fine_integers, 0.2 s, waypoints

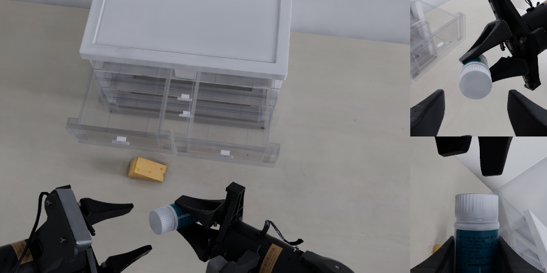R 225 36 236, 36 90 -24, 66 -7 75, 31. L 186 98 278, 47 -72 -51, -83 -56 3, 55. Camera 99 -13 882, 36 5 -93, 14 -99 0
22516,3641,23575,-11953,-20029,-18058,3136,18630,9755,27760,21053,-10960,11782,5517

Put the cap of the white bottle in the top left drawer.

22514,3650,23594,-11939,-20017,-18072,1989,19445,8383,26552,21027,-11096,11809,5592
